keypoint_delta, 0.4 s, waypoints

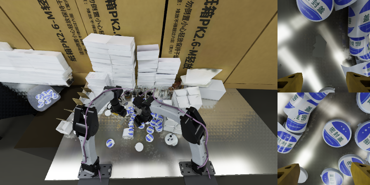R -2 741 364, -21 98 -4, 81 20 56, 64. L -165 734 426, 12 98 -14, 88 -18 -44, 54. Camera 826, -2 75 66, 100 3 0

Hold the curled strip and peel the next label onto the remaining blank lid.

R494492475497497488454490543 L557508520505496498506498473
